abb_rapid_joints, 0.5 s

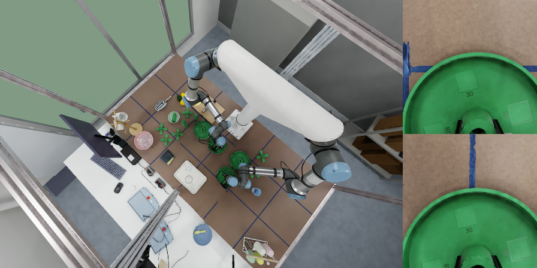R joints 19 -47 89 -90 102 77, 331 -13 28, 1 0 -100, -1 -100 0, 43. L joints -42 -119 -85 -105 -118 -58, 524 284 29, 0 1 -100, -1 -100 -1, 43. Camera 554 -51 1503, -13 -12 -98, -67 74 0
T_ROB_R: MoveAbsJ [18.6,-46.8,89.1,-89.7,101.8,76.8], vmax, fine, tool0;
T_ROB_R: g_MoveTo 43.4;
T_ROB_L: MoveAbsJ [-42.1,-118.7,-84.6,-104.6,-117.9,-57.8], vmax, fine, tool0;
T_ROB_L: g_MoveTo 43.3;

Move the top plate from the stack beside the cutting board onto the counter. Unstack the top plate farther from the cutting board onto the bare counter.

T_ROB_R: MoveAbsJ [19.1,-46.9,91.8,-92.4,102.5,76.4], vmax, fine, tool0;
T_ROB_R: g_MoveTo 63.3;
T_ROB_L: MoveAbsJ [-42.6,-118.4,-87.0,-102.3,-118.2,-57.3], vmax, fine, tool0;
T_ROB_L: g_MoveTo 63.2;
